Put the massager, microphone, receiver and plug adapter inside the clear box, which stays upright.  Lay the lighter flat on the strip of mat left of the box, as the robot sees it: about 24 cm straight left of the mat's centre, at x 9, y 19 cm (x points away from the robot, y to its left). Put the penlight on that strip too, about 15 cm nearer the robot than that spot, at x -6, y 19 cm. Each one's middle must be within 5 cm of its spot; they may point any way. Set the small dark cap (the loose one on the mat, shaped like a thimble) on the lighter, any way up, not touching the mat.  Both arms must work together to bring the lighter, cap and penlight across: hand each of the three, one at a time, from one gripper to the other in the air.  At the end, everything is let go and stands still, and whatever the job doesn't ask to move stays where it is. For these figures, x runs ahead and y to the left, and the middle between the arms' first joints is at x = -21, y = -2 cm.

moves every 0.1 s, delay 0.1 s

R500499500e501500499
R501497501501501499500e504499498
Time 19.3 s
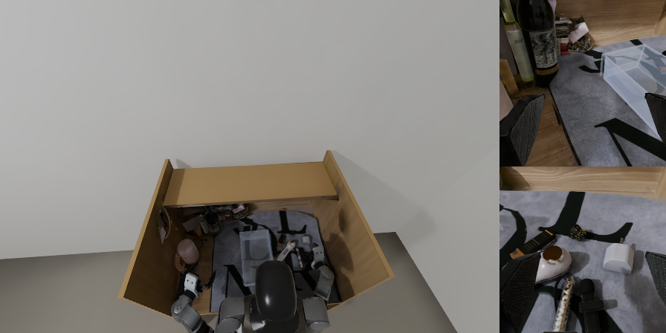C546 R570752352478532592597504522082e559744270 L449730323540525589592496460082e462739257

R502494502502501497500e508498496
R501491502503502496500e512497493
R500489503504502496500e515495491
R497488502504503496500e517494490
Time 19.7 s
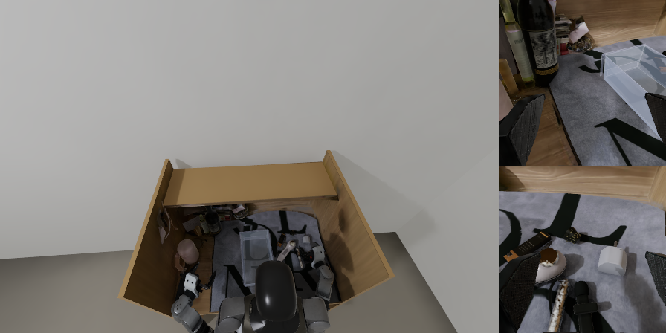C546 R571750352482531593598499520082e562743269 L449730323540525589592496460082e462739257

R495490501503503497500e519492489
R492493498501503498500e521490488
R491497496499503499500e522488488
R489501492497503500500e521487488
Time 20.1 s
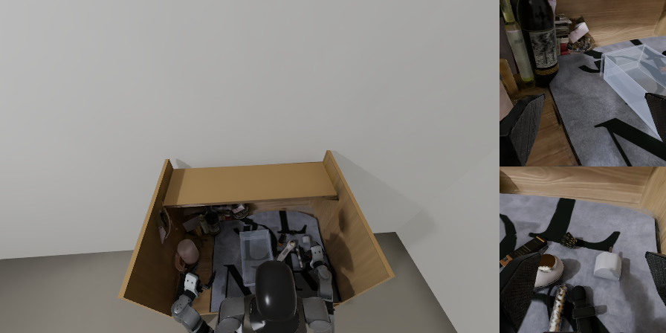C546 R569748352487531594599494516082e569740264 L449730323540525588592496460082e462739257

R489507488495503501500e521485488
R489512484492504501500e520484489
R490515482490505501500e519483490
R491518479489505501500e517484492
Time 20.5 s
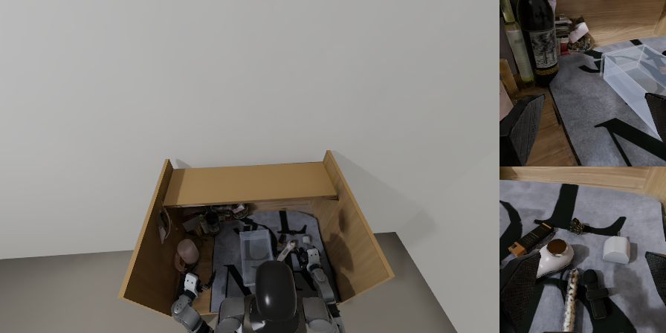C546 R565752347491540591599495512082e576734260 L449730323540525588592496460082e462739257

R494521476487505501500e515484492
R496519476488505501500e512486494
R497515479489504500500e510488496
R499512483492504499500e507491497
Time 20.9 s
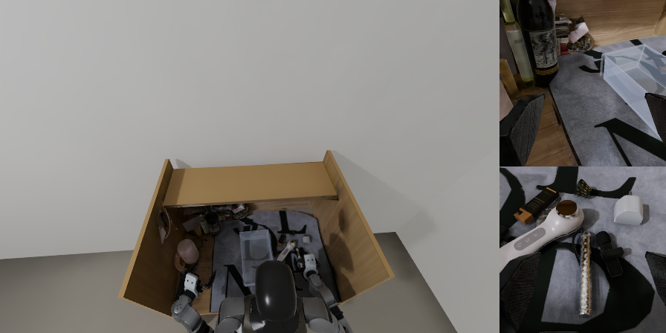C546 R563760338495555584600498508082e581729258 L449730323540525588592496460082e462739257

R501508489494502499500e505494498
R503504495497502499500e502497499
R503500499
R504499500
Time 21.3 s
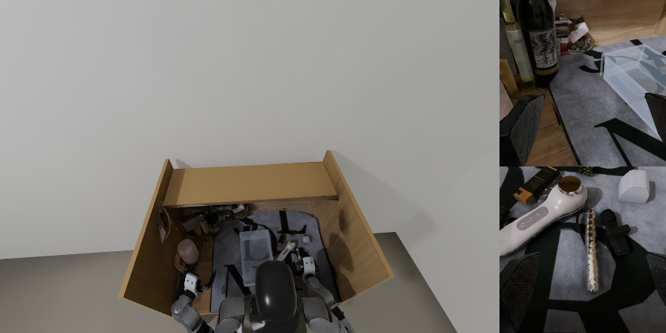C546 R562761336496558581600498506082e583728257 L449730323540525588592496460082e462739257

R503499500
R504499501
R504499501
R504499501
R504499501
R505498501
R505498501
R504499501
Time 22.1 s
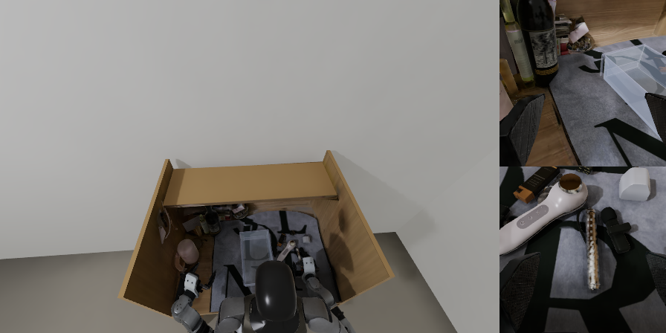C546 R562761336496558581600498506082e583728257 L449730323540525588592496460082e462739257

R504499501
R503499500
R503499500
R503499501
R503499501
R504499500
R503499500
R503499500
R503499501
R503499501
R503499501
R504499501
R503499500
R503499500
R503500500
R503500500
R503506502499500500460
R503512503497500500460
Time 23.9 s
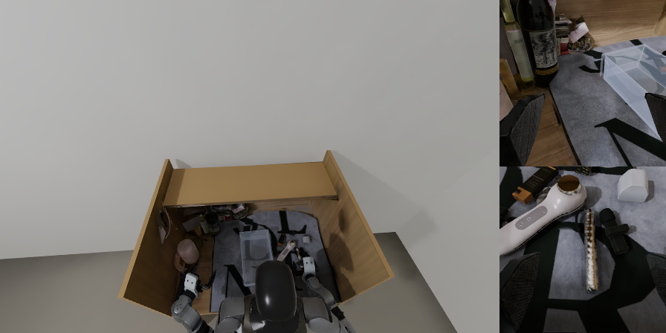C546 R563762336496559581600498506069e583728258 L449730323540525588592496460082e462739257

R503517504496500500466
R502518503495501500485
R502520502494501500494
R502520502494500500500
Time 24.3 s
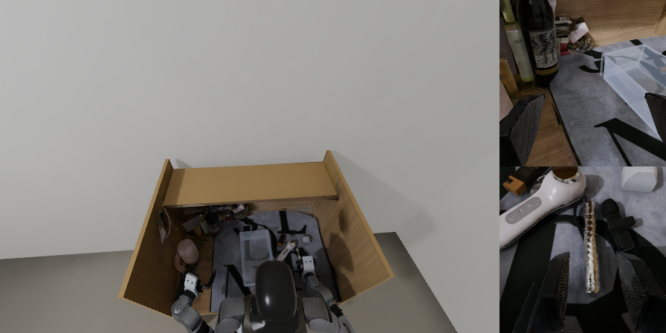C546 R563768337496563578600500506034e582730261 L449730323540525588592496460082e462739257

R503518502495500500500
R503516502496500500500
R503511501497500499500
R503507501
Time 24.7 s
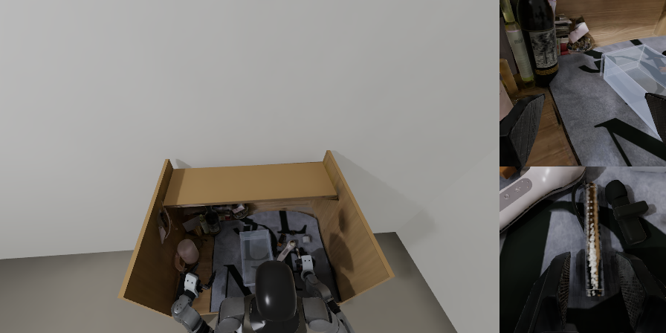C546 R563773338495566575600501506034e581731263 L449730323540525588592496460082e462739257

R502503501499501499466
R502502501499501499466
R502501501500500499480
R502501500500500499488
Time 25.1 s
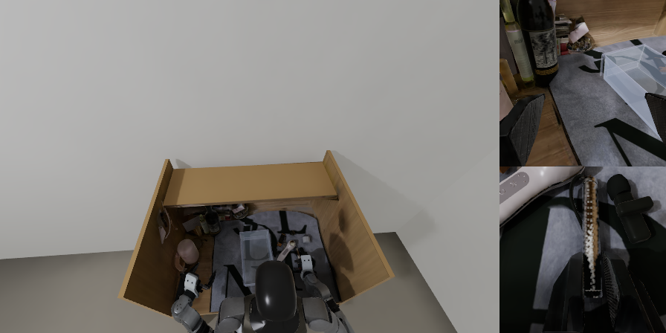C546 R562773338495567574600501506013e581732263 L449730323540525588592496460082e462739257

R503501500500500499488
R503501500500501499488
R503489499503501499490
R503477499506501498490
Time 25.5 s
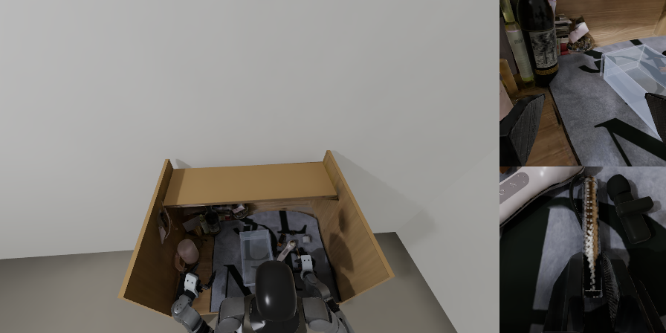C546 R563772338495566575600500506013e582731262 L449730323540525588592496460082e462739257

R502470501509500498490
R502469504509500498490
R502480503506500499490
R502489503504501499490
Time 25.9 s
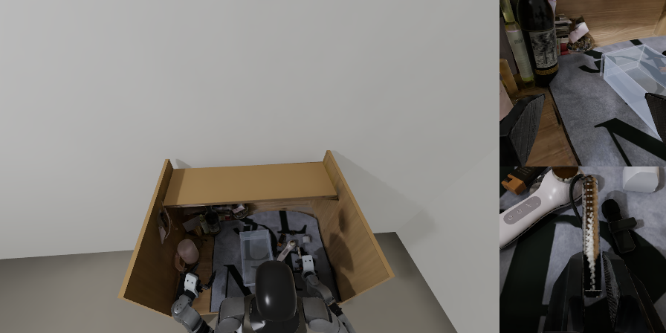C546 R562764338496560580600498507013e582729261 L449730323540525588592496460082e462739257

R503497501
R503498501
R502498501
R502498501
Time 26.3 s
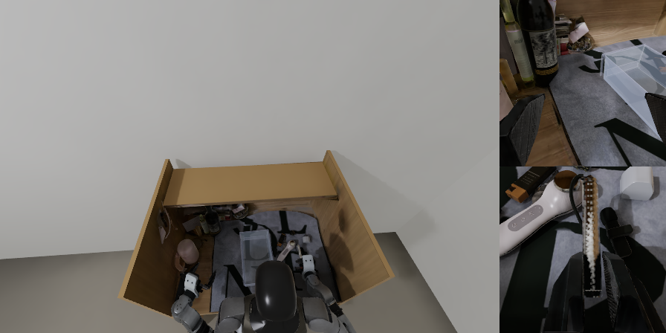C546 R563764338496560580600498506013e582729260 L449730323540525588592496460082e462739257

R502498501
R502498501
R502498501
R502499501
R502499501
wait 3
R493495501502495500490 L514501508499503504500
R485490501505489500490 L527502516497506508500
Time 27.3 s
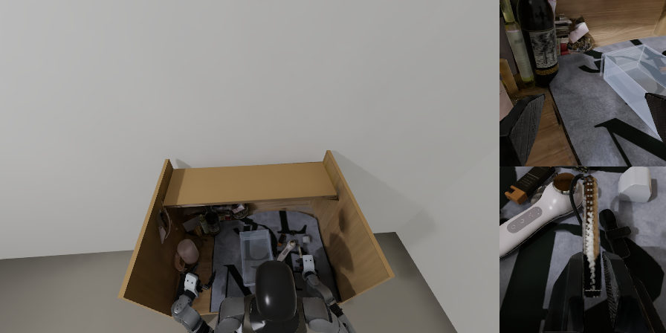C546 R563763338496559581600497507013e583729260 L449730323540525588591496460082e462739257

R475487502507482500490 L539505518497511512500
R468488503507479500490 L544508517497514514500e492495497
R466490505506478499490 L542508515498517514460e485492499
R466490507506477499490 L540506514498519513460
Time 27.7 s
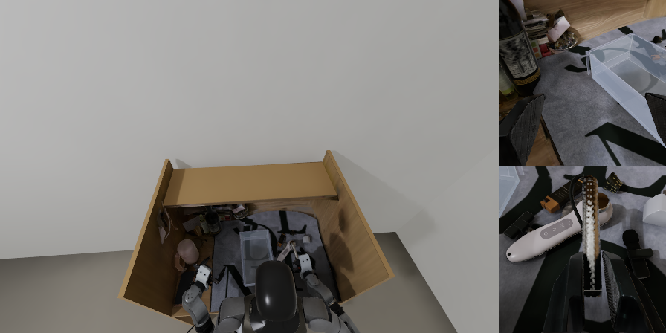C546 R552758340475551582595495532013e585727264 L465732330550536579582510444059e459738259

R468490507504477498490 L537502515498520511472
R471490507503477497490 L533502516497519512491
R473490507502477497490 L530502517496518512500
R475492507501477496490 L529502516496517511500
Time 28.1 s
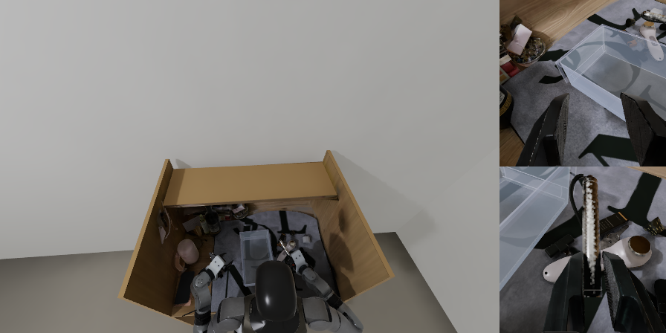C546 R542753344456548576583491554013e587726271 L476732335561544566566518427041e451735266

R475491508501478496490 L528501516496517511500
R476492508500478496490 L527502516495516511500
R476493507500478495490 L528502516495516512500
R478494507500478494490 L528503515494516512500e488472547
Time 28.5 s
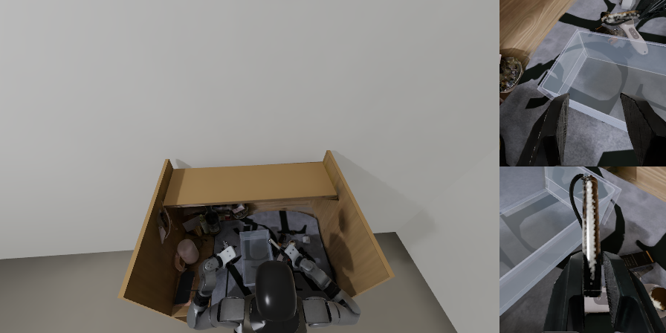C546 R532749347437547562564486576013e588724282 L487731340567555550544524414041e444728282

R478494506500478494490 L529503514493516513500e494471547
R480494506500479494490 L529504513493516513500
R482493505500479494490 L527504512494515512500
R482491504500479494490 L524506511494515512500
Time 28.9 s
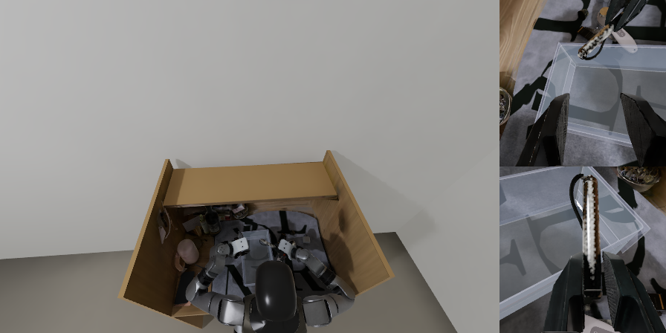C546 R524746349426551542539482590013e586722294 L499730345567567532520525405041e444719299

R484488503501479494490 L519505510496513511500
R486487502501479495490 L515505510498512510500
R490487501502482496490 L510503507499509507500
R493487501502484497490 L507501507501506505500
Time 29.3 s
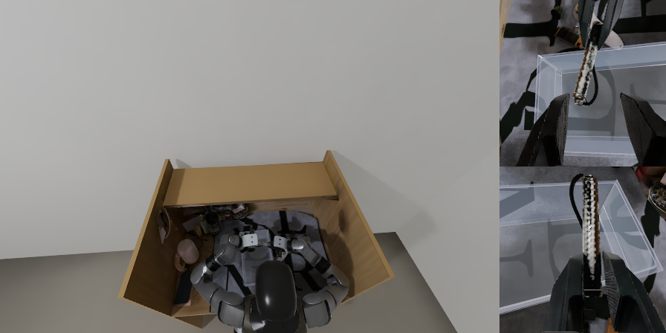C546 R518741348420556520510479597013e583718303 L506733346562577516500521402041e447714308

R496488501502488498490 L503498506502502502500
R497489502502491499490 L501495506503501500500
R499492503502496500490 L500492506504500500500
R499493504 L500492506504499500500
